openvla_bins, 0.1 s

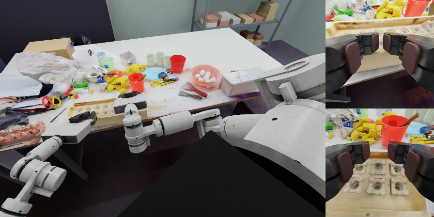R -208 -87 971, -22 -29 93, 97 -16 18, 46. L -410 32 894, 4 -34 94, 100 1 -3, 22. Base. Head -42 48. Camera 785, -1 -67 -74

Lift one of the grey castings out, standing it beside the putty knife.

127 128 129 128 128 128 137 128 128 128 128 128 128 54 128 128 128 128 128
